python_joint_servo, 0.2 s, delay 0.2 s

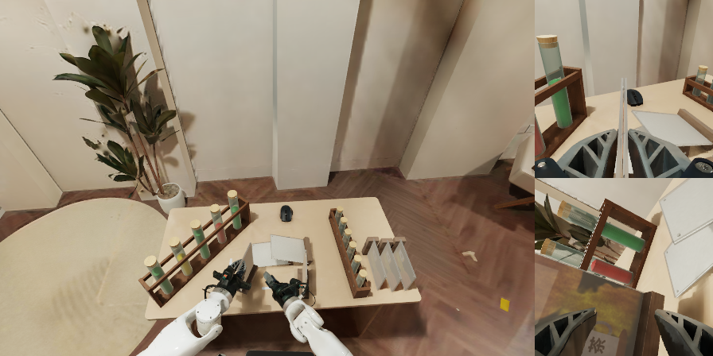R joints -85 -66 50 -108 88 -1 -21, 470 39 147, 80 55 -23, 6 -46 -88, 52. L joints 83 -28 -58 -131 -62 15 32, 470 142 241, 90 -32 -29, -33 -94 0, 6. Camera -59 8 1243, 71 3 -71, 3 -100 -2
right.servo_j([-1.477, -1.144, 0.872, -1.883, 1.537, -0.019, -0.367])
right.gripper.move(0.052)
left.servo_j([1.447, -0.486, -1.014, -2.279, -1.086, 0.254, 0.555])
left.gripper.move(0.006)

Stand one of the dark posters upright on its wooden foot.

right.servo_j([-1.418, -1.074, 0.784, -2.113, 1.260, 0.033, -0.810])
left.servo_j([1.538, -0.410, -0.979, -2.140, -0.991, 0.075, 0.299])
left.gripper.move(0.000)
